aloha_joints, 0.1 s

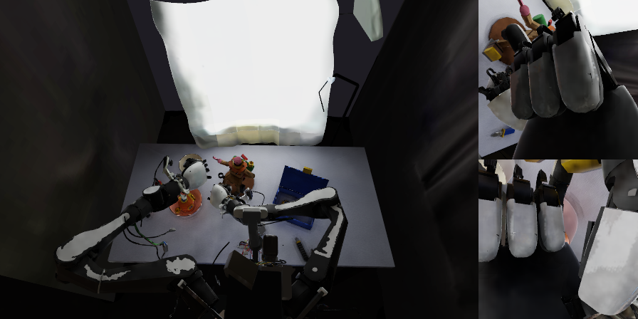R joints -26 -99 53 -95 -41 -17, 371 85 75, 15 -12 -98, -52 -85 2, 28, tips 33 101 75, 35 47 79, 22 77 10, 38 76 -3, 52 74 -17. L joints 28 -18 34 59 -17 64, 412 248 242, 37 20 -91, 48 -88 0, 60, tips 30 -111 77, 31 -25 80, 21 -71 12, 36 -70 -1, 51 -70 -13. Camera -127 9 1200, 53 3 -85, 4 -100 -2
[0.485, -0.311, 0.599, 1.026, -0.297, 1.115, 0.64, 0.030, -0.111, 0.077, 0.031, -0.025, 0.080, 0.021, -0.071, 0.012, 0.036, -0.070, -0.001, 0.051, -0.070, -0.013, -0.450, -1.731, 0.925, -1.650, -0.718, -0.294, 0.30, 0.033, 0.101, 0.075, 0.035, 0.047, 0.079, 0.022, 0.077, 0.010, 0.038, 0.076, -0.003, 0.052, 0.074, -0.017]

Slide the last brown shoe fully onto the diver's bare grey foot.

[0.485, -0.311, 0.599, 1.026, -0.297, 1.115, 0.70, 0.031, -0.110, 0.077, 0.032, -0.026, 0.080, 0.021, -0.071, 0.012, 0.036, -0.070, -0.001, 0.051, -0.070, -0.013, -0.455, -1.723, 0.941, -1.660, -0.704, -0.288, 0.00, 0.033, 0.101, 0.075, 0.035, 0.046, 0.079, 0.022, 0.077, 0.010, 0.038, 0.076, -0.003, 0.052, 0.074, -0.017]
